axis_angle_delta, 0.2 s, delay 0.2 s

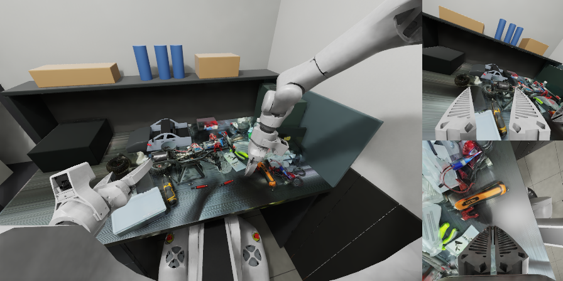R 242 -151 41, 4 14 -99, -98 20 -1, 7. L 115 269 203, 94 3 -34, 14 -94 30, 119. Base. Camera -233 25 565, 81 -2 -59, -2 -100 1

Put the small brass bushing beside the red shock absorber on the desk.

right position: -4.2 3.6 0.4; rotation: -0.02 0.07 -1.00 4.6; gripper: 0.2
left position: 0.0 0.0 0.0; rotation: -0.09 1.00 -0.02 0.1
base: 0.0 0.0 0.0
